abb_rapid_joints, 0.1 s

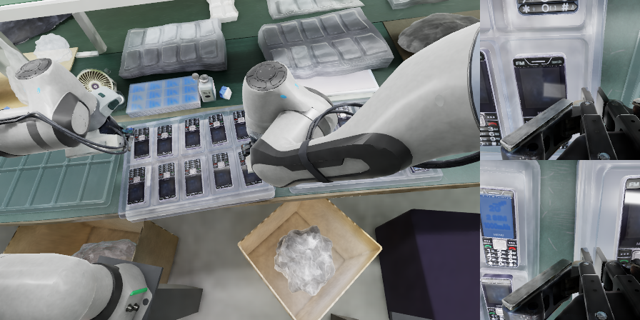R joints 27 24 20 -118 -21 144 43, 415 52 78, 9 1 -100, -32 95 -2, 10. L joints 10 -4 6 -158 -1 160 -2, 393 499 77, 7 1 -100, -32 95 -1, 10. Camera 74 13 705, 45 16 -88, 17 -98 -9
T_ROB_R: MoveAbsJ [27.4,24.4,20.4,-118.3,-20.5,144.0,43.4], vmax, fine, tool0;
T_ROB_R: g_MoveTo 9.8;
T_ROB_L: MoveAbsJ [9.8,-3.7,5.7,-158.4,-0.5,159.5,-2.3], vmax, fine, tool0;
T_ROB_L: g_MoveTo 9.7;

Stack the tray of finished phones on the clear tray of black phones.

T_ROB_R: MoveAbsJ [26.5,22.0,21.4,-119.6,-18.6,143.8,42.7], vmax, fine, tool0;
T_ROB_R: g_MoveTo 0.4;
T_ROB_L: MoveAbsJ [10.2,-7.1,5.6,-159.1,1.3,157.7,-3.3], vmax, fine, tool0;
T_ROB_L: g_MoveTo 0.1;
